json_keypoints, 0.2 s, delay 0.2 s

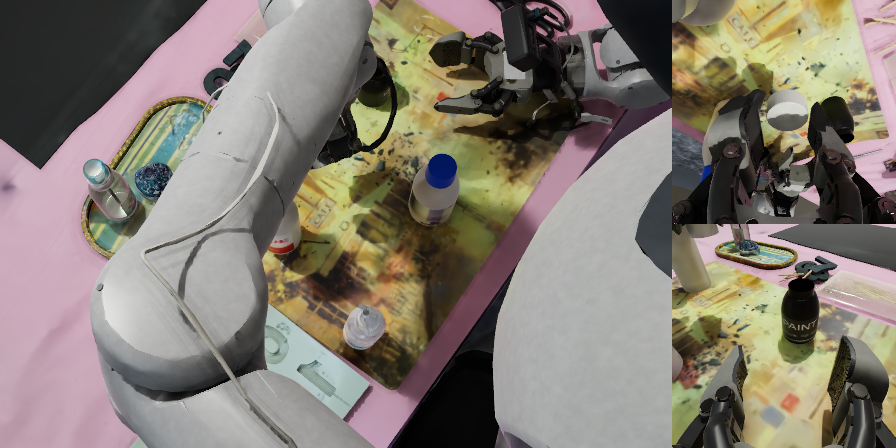R 330 -268 57, 78 61 -10, 62 -79 -1, 70. L 380 -101 120, 2 -5 -100, 85 -53 4, 32. Camera 146 215 988, 18 -26 -95, -82 -57 0
{"right": {"points": [236.1, -341.8, 69.2, 302.5, -232.8, 57.7, 357.8, -303.7, 56.8]}, "left": {"points": [378.4, -95.2, 239.7, 402.6, -115.1, 121.0, 358.0, -87.6, 118.8]}}

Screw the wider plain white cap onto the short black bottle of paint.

{"right": {"points": [237.9, -344.0, 63.7, 307.7, -237.4, 49.0, 360.9, -310.7, 48.8]}, "left": {"points": [387.5, -100.8, 234.0, 396.4, -106.1, 114.1, 379.0, -96.2, 114.0]}}
